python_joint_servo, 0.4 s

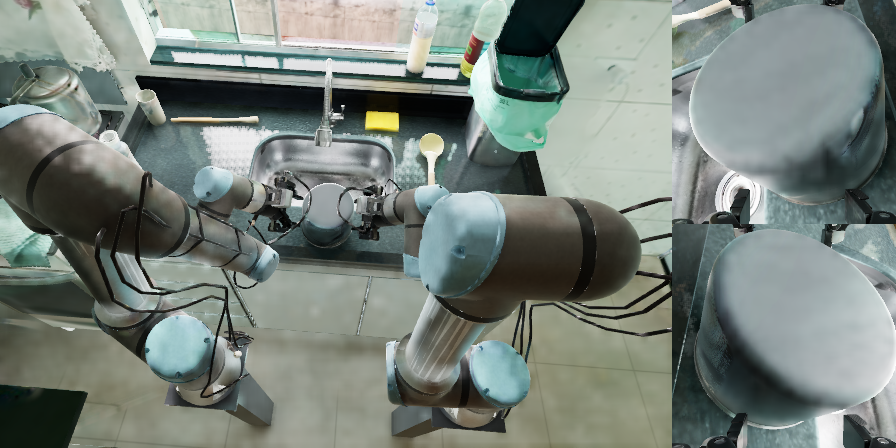R joints 92 -82 146 -179 -62 94, 416 -26 66, 37 49 -79, 91 -3 40, 70. L joints 62 -81 148 -192 -107 -115, 417 136 65, 33 -51 -79, -91 4 -41, 69. Camera -167 6 968, 52 2 -85, 7 -100 2
right.servo_j([1.599, -1.438, 2.542, -3.120, -1.075, 1.634])
right.gripper.move(0.070)
left.servo_j([1.078, -1.405, 2.590, -3.354, -1.863, -2.002])
left.gripper.move(0.069)

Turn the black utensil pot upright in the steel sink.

right.servo_j([1.609, -1.417, 2.540, -3.144, -1.081, 1.645])
left.servo_j([1.066, -1.387, 2.593, -3.379, -1.857, -2.014])
left.gripper.move(0.070)
